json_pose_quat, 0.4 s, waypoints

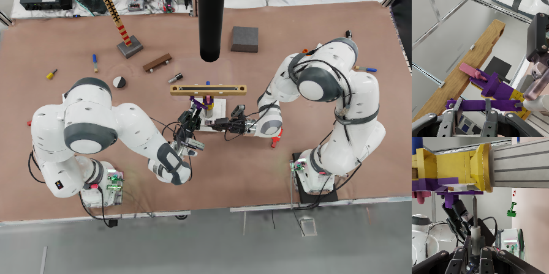R 190 -15 159, 6 98 21, 2 20 -98, 13. L 248 31 216, 85 -46 26, -4 -54 -84, 34. Camera -177 11 1164, 29 -1 -96, -6 -100 0
{"right": {"position": [0.190, -0.015, 0.159], "rotation": [0.776, -0.630, 0.016, -0.024], "gripper": 0.013}, "left": {"position": [0.248, 0.031, 0.216], "rotation": [0.218, -0.433, 0.427, -0.764], "gripper": 0.034}}

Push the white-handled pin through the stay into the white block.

{"right": {"position": [0.197, -0.016, 0.159], "rotation": [0.775, -0.631, 0.015, -0.022], "gripper": 0.000}, "left": {"gripper": 0.000}}
